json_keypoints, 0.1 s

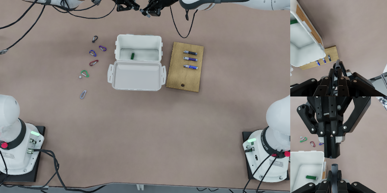R 563 8 213, -1 71 -71, 100 1 0, 12. L 559 49 247, 1 -70 -72, 93 -25 26, 11. Camera -271 -11 1123, 41 1 -91, 3 -100 1
{"right": {"points": [563.9, -76.8, 298.1, 546.9, 8.1, 213.5, 579.0, 8.3, 213.4]}, "left": {"points": [557.3, 132.3, 332.8, 573.3, 44.6, 250.9, 544.6, 52.4, 242.8]}}

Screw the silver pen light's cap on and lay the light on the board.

{"right": {"points": [564.0, -76.8, 298.2, 553.1, 8.2, 213.5, 573.1, 8.3, 213.5]}, "left": {"points": [559.3, 131.5, 328.1, 569.6, 44.2, 245.8, 551.0, 49.4, 240.4]}}
